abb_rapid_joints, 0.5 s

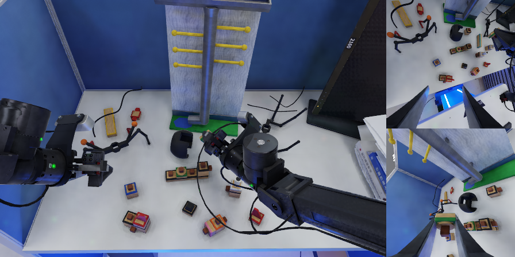R joints 31 87 47 26 2 57, 403 -56 191, 82 49 -29, 6 -59 -81, 31. L joints -19 71 76 -61 12 -13, 282 182 244, 43 -40 -81, -23 -92 33, 57. Camera -2 2 703, 65 -3 -76, -3 -100 1
T_ROB_R: MoveAbsJ [31.2,87.1,47.1,25.8,2.3,56.6], vmax, fine, tool0;
T_ROB_R: g_MoveTo 30.6;
T_ROB_L: MoveAbsJ [-19.4,71.2,76.0,-61.2,11.9,-12.6], vmax, fine, tool0;
T_ROB_L: g_MoveTo 57.5;

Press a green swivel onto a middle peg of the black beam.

T_ROB_R: MoveAbsJ [30.9,94.4,64.4,3.8,-0.5,66.3], vmax, fine, tool0;
T_ROB_R: g_MoveTo 0.0;
T_ROB_L: MoveAbsJ [-14.0,55.2,63.5,-63.4,3.2,1.3], vmax, fine, tool0;
T_ROB_L: g_MoveTo 57.6;
